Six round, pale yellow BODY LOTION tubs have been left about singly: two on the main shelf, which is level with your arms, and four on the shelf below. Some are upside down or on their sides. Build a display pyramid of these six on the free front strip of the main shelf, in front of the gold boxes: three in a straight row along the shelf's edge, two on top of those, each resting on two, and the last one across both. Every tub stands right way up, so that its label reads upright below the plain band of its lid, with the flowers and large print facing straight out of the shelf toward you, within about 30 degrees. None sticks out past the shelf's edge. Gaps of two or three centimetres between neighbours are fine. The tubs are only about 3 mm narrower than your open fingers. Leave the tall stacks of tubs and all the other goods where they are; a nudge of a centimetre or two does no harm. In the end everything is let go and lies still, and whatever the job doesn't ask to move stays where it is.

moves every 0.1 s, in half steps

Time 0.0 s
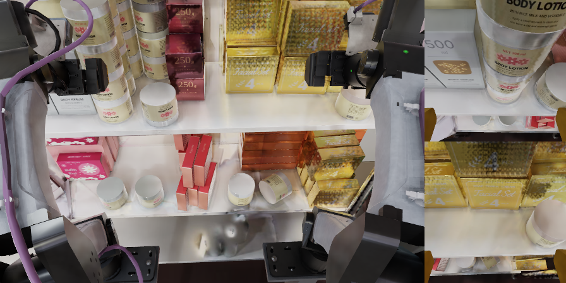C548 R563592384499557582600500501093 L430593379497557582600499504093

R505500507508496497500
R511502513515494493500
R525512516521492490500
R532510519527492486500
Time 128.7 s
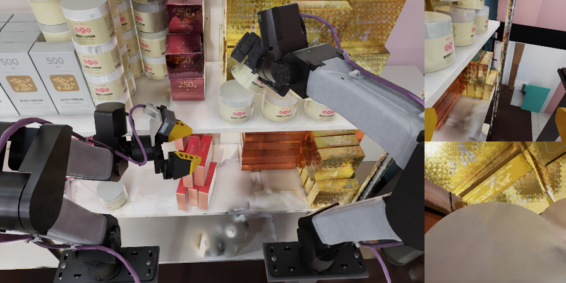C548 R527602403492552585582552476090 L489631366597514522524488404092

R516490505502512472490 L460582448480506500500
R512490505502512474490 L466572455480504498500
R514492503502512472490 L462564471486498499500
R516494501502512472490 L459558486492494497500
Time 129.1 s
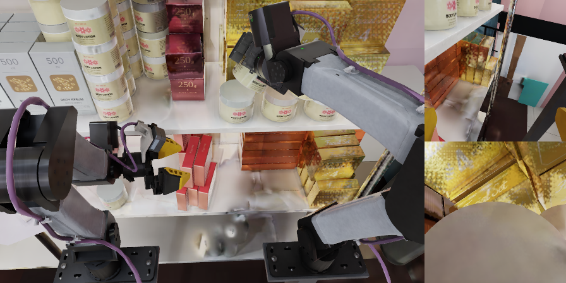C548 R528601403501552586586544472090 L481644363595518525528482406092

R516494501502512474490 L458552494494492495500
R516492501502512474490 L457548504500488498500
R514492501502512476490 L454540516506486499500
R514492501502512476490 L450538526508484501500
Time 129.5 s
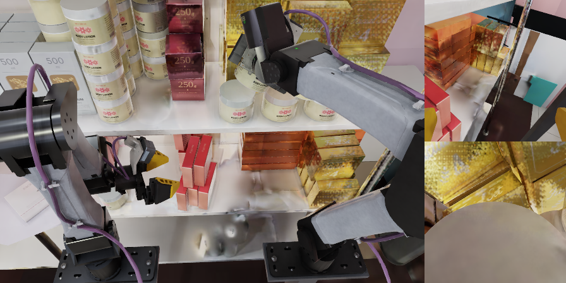C548 R528601403509550586588537470090 L473655365592521534538478410092

R514492499500510476490 L445540529508482501500
R516492499500512474490 L443542527508480503500
R516492499500510474490 L444546523506478503500
R516494499500512476490 L442548521504478502500
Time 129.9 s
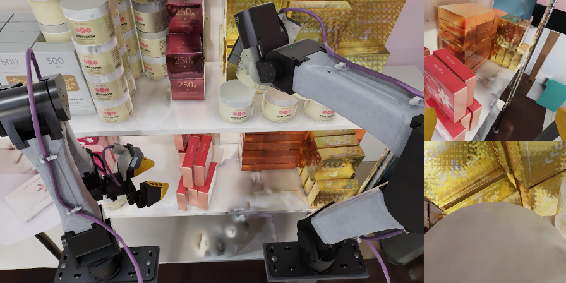C548 R529600403515549586589531467090 L464664368586522546550479416092

R516496497500512476490 L438552523504478502500
R514494497500512476490 L436552522502478502500
R514494495500510474490 L436556516500476502500
R516494495498512474490 L439556511500476500500
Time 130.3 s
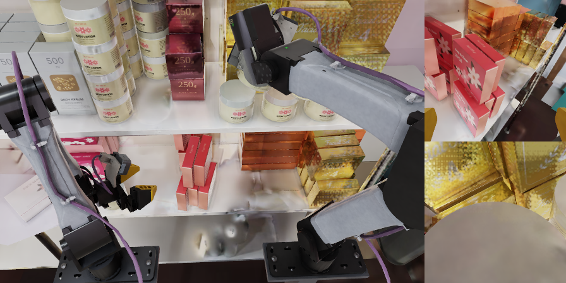C548 R530600403520547586590525465090 L453673372578523558562480424092

R516494495498512474490 L439558509498476500500
R516494495498512474490 L437558510498478500500
R516496495498512474490 L437558508498478498500
R519496494498512474490 L439558505498478498500
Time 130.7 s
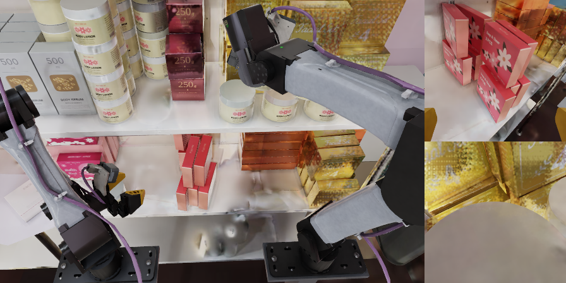C548 R530599403526545586591520462090 L442683374569524568572481433092

R519496494498512474490 L444560499497476494500
R519496494498512474490 L446560497497476494500
R517496493498512474490 L444560499497478492500
R517496493498512474490 L444560501497478492500
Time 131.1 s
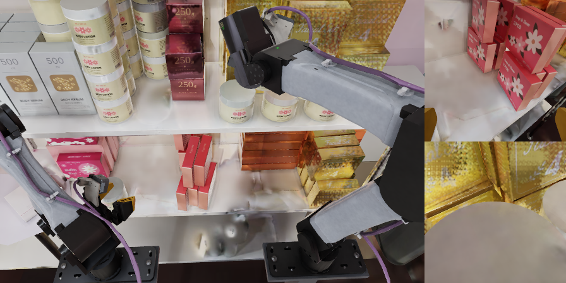C548 R531599403531542585590515460090 L432694375559524577580482443092

R517494493498512474490 L444560499497478490500
R519492494496512474490 L448562495495478490500
R519492492496512474490 L450562494495478486500
R517494491496512472490 L450562494495480486500
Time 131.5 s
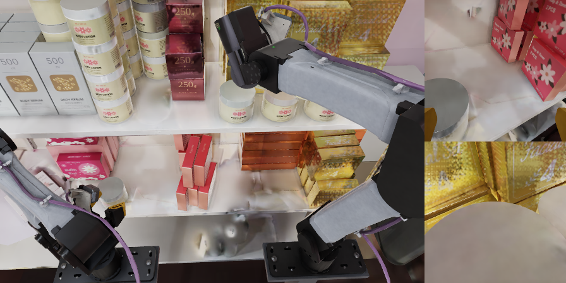C548 R531598403535540585590511458090 L423704375551523583586484452092

R517496489496512472490 L450564494495480486500
R517498489496512472490 L455564492495480486500
R519498490496514472490 L459566490495482486500
R519496490496514472490 L461566491495482484500
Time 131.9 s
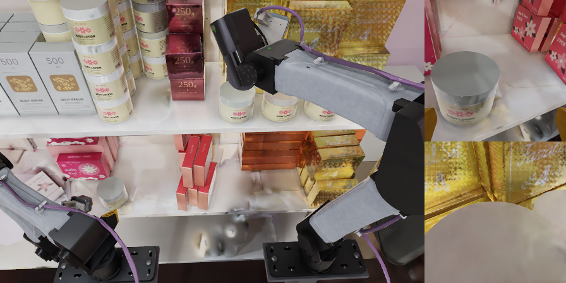C548 R532598403539537584589506456090 L412717375540523588591484462092

R514502495496512474490 L461568492495484484500
R512506497496510476490 L467566491495484484500
R510506499496508478490 L479550492495488484500
R507518507500506482490 L490536497497494484500
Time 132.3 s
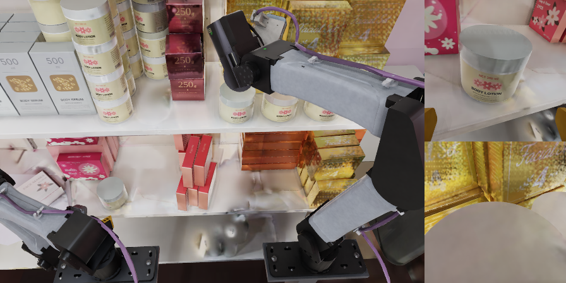C548 R532598403542536583589501454090 L406727374534523591594484469092

R505528514501506486490 L498524502497498486500
R505534514501504488490 L502518502497500486500
R509546511497506486490 L507510507497502488500
R512546505495506486490 L511506507497504488500
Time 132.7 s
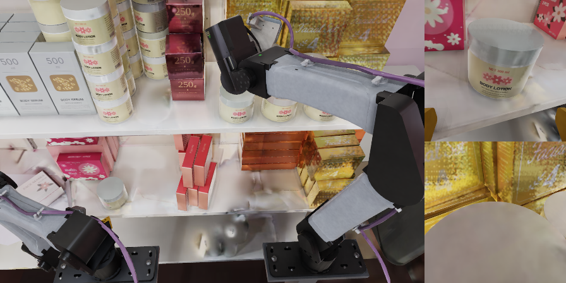C548 R530600406541534585589503455090 L404729375533522592594485470092

R514544505495506488490 L515504507497504486500
R516542503495508488490 L517506508497506486500
R518538502493508487490 L520506506497506486500
R516538499495506490490 L521504508497506488500
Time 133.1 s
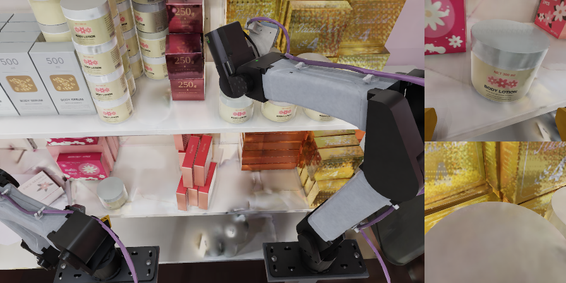C548 R530603407541534585589503455090 L403729377534522591594488468092

R516540497495506492490 L523504508497508488500
R514542497495504492490 L525504510497508488500
R514536497495504492490 L522506506497506488500
R512532497495504492490 L520504502495504486500
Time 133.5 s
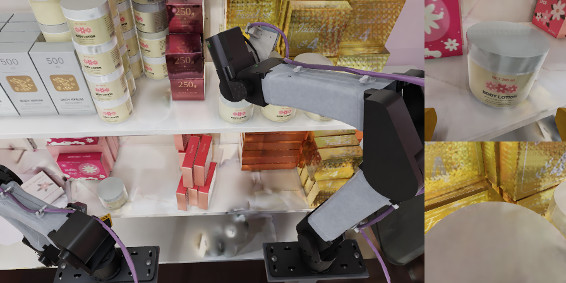C548 R530606407541533585589504455090 L403729379536522591593489465092

R512528497493504491490 L518504498495502486500
R514526497493504489490 L518504498495502484500
R514528495493504489490 L518504498495502484500
R514528495493504489490 L518504498495502484500
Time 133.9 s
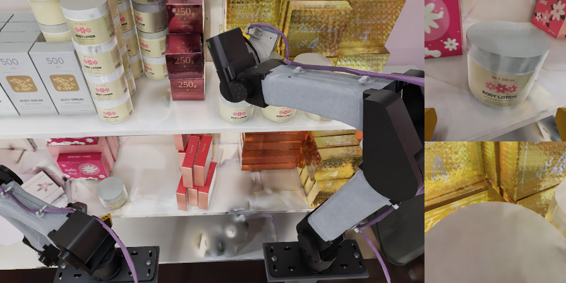C548 R530606407541533585589504455090 L404729379537522590593488465092

R512524495493504489490 L516504497495502486500
R510516497495504492490 L514502497497502490500
R508504497497504494490 L510500497497502492500
R508500497 L506500497499502494500
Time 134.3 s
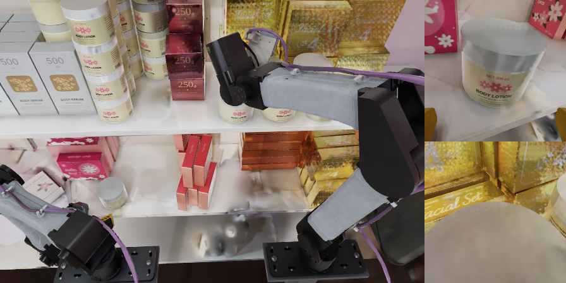C548 R530609407542534584589501455090 L405730379538522590592483465092

R508500497 L504498498
R506500497
R504500496 L500496500
R502502496 L500496502
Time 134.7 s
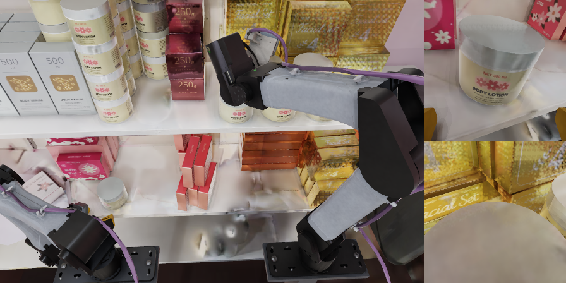C548 R531609407544534583589499453090 L406730378539522589592480465092

R500500498 L498496502
L498496502
L498496502
R498496502 L498498502
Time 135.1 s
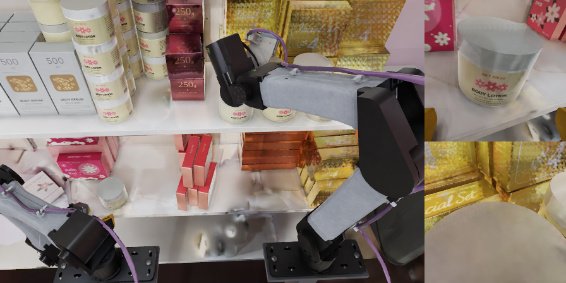C548 R532609407545534583588498453090 L406730378539522589592481464092

R498496502 L498498502
R498496502 L496498502
R498496502
R498496502
R498496502
R498496502
R498496502
R498496502502500502514 L497500514504504504500
R498496502 L498504526505508508500
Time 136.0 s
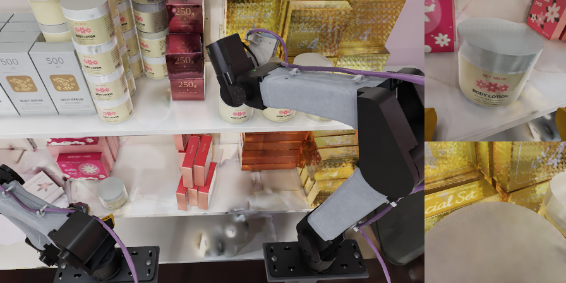C548 R532609407545534583588498453091 L405730379540521589591483463092

R498496502 L501506536507512511500
R496504500 L509506539505514508500
R492508499492492497500 L515508535505514507500
R488502499489488493500 L517508532503514506500
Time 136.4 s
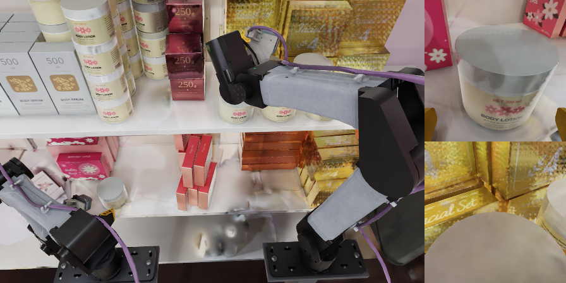C548 R532607407546532583588500452092 L406730386546521586589492455092

R486488499491484491500 L518510526504512504500
R482474496491482491500 L518510520502510502500
R481468486493480489500 L519512514500508500500
R480460476495476490500 L521512512500508500500
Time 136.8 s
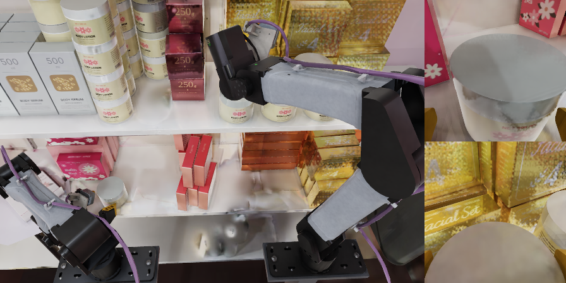C548 R531603407544531584589496455092 L407730391551520584586497449092

R479460464499474494500 L521514512500506500500
R478464458500476496500 L521514514500506502500
R481486468496480496500 L517514508
R484496475496484496500 L513512507498504500500
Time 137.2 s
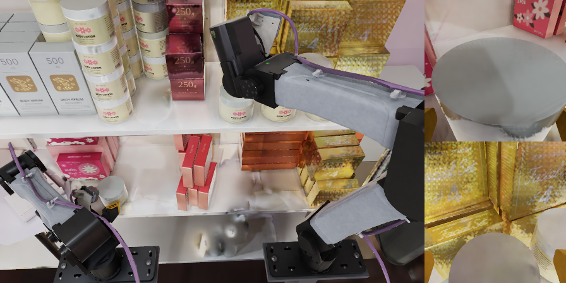C548 R529594403538526589592500461092 L410730394554519582584500445092

R488504479496488496500 L509512507
R490500479500488498500 L509512509496502500500
R492504481498490498500 L513512509496504500500
R495512488496492496500 L513510509498504500500
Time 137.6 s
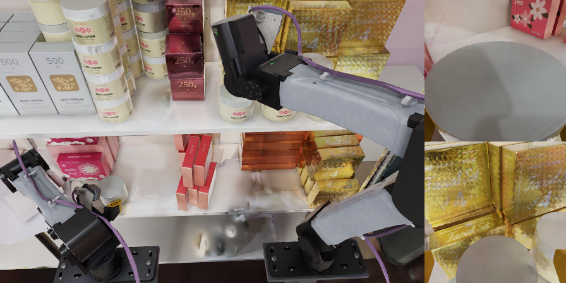C548 R529591401536524590593503463092 L411730395556519581582501443092

R495522492493492493500 L513510509
R493526491493492493500 L513510509496504500500
R495526492493492493500 L513510509496504500500
R495526492493492493500 L513510507
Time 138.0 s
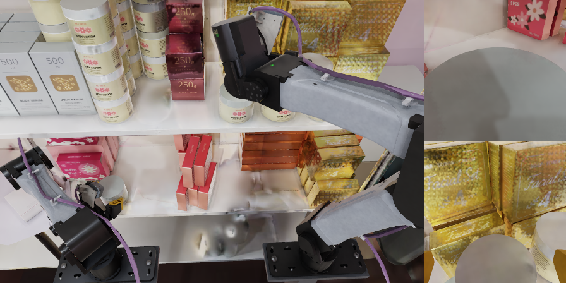C548 R529592401535524590593502463092 L413729398559518579580503440092

R495520493493494493500 L510510503
R492510495496494498500 L506510499
R494506497 L502510498
R496506500 L500510498
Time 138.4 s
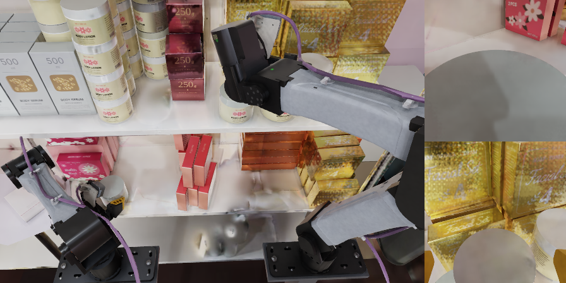C548 R528593400534525591594500465092 L413729398560518578579503439092

R498506500 L500510496
R498504502 L500510498
L500510498
L500510498
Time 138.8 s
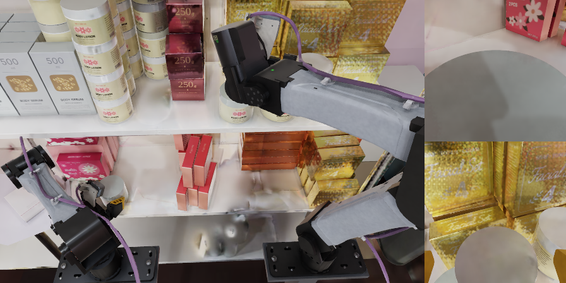C548 R528594400533525591594500466092 L413729398560518578579502439092

L500510496
L500510498
L500508498
L500506498
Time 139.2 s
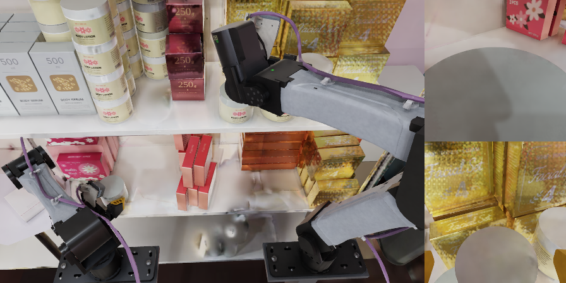C548 R528594400533525591594500466092 L413730398559519579580501440092

L500504498
hold
hold
hold
hold
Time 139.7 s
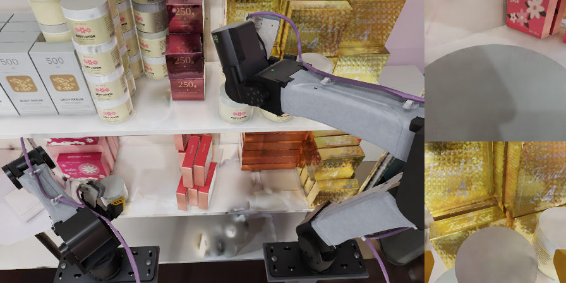C548 R528594400533525591594500466092 L413730398559520579580501440092

L502500500500502500480
L502500498500502500480
L502500500502502500484
L502500500502502500484
L500500500502502500484
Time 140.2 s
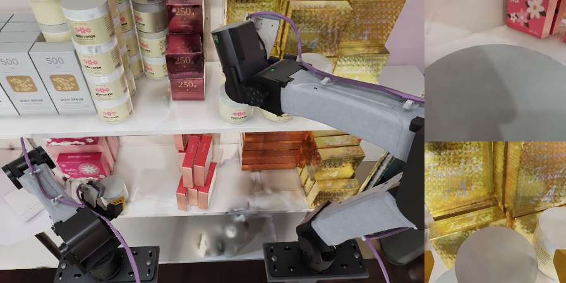C548 R528594400533525591594500466092 L413730398559520579580501440090

R500502498498500500500 L505470494504504498490
R500504496 L507442491508506497490
R499512488494494497500 L513416485504506498490
R500520480490490495500 L511390489502506500490
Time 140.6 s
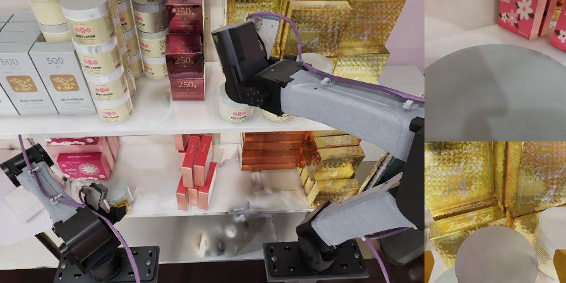C548 R528594400533525591594499466092 L417730394560521577579495439090

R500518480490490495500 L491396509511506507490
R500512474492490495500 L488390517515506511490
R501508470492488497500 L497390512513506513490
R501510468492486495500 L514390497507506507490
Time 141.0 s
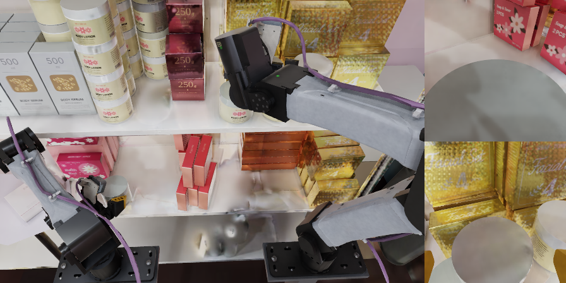C548 R528596397530527591595499469092 L419718392560525576579495439089

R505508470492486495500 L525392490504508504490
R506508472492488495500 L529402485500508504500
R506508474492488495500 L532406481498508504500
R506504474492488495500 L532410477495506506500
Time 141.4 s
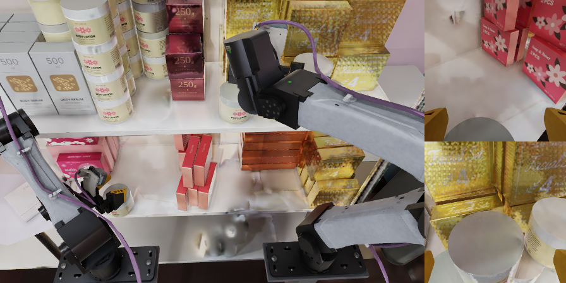C548 R530595394525528592597499474092 L425702388564526572576493435074

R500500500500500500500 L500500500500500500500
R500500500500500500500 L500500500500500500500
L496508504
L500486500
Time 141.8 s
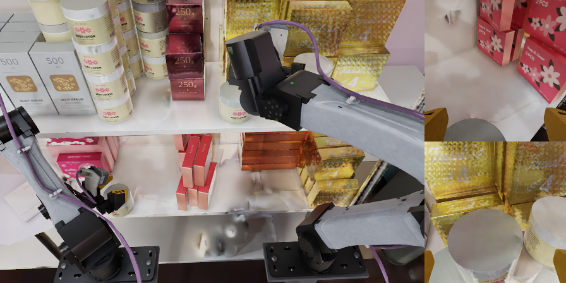C548 R530596393524529593597499475092 L426703388565527571575492435074

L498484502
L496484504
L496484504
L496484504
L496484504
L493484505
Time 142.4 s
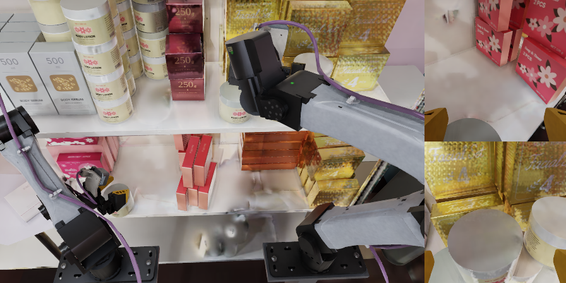C548 R530596393524529593597499475092 L427702387565527571575491435074

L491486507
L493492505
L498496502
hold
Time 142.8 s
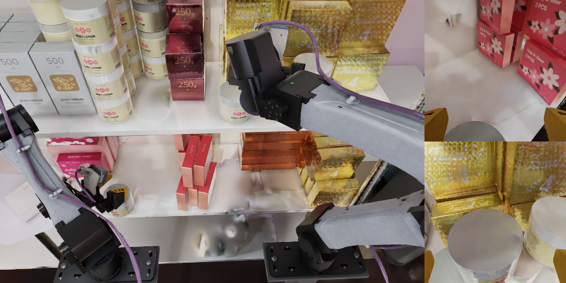C548 R530596393524529593597499475092 L426701388564527572576493435074

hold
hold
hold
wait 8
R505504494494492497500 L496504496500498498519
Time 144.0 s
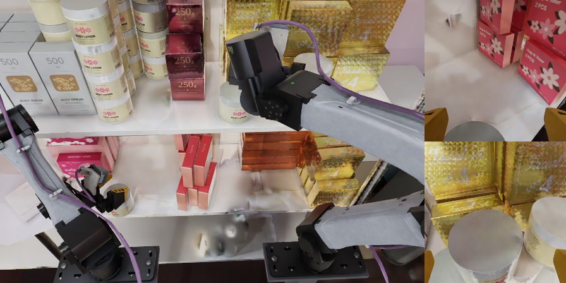C548 R530596393524529593597499475092 L426701388564527572576493435074

R507508489487486493500 L493506493500496498519
R516502481483476492500 L487512489500492498510
R522502478479470490500 L479516484498488498500
R535494471479466492500 L472524477496484496500
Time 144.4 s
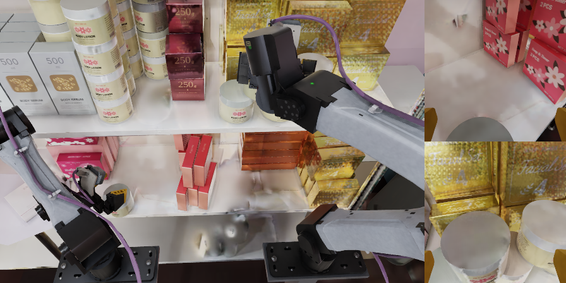C548 R534593391519531593598499481092 L423701388561527574578496438092

R537488465478462494500 L470532471495480493500
R537484463476458494500 L469540467493478491500
R531478465476454494500 L471548463493478489500
R523478470476454494500 L473550462491478489500
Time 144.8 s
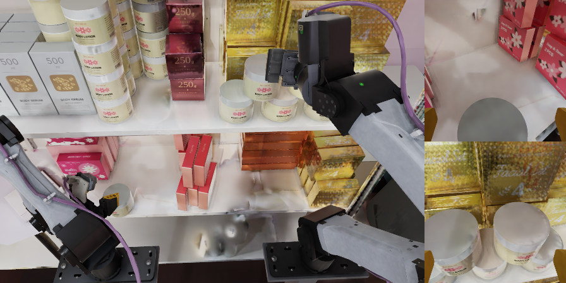C548 R547588386511536593599498489092 L416704384552527581585494447092

R516484475476452494500 L473552463491478491500
R512484479476452496500 L475552464491480491500
R512480481478452498500 L477556464491480493500
R510470483484450501500 L481562464491480493500
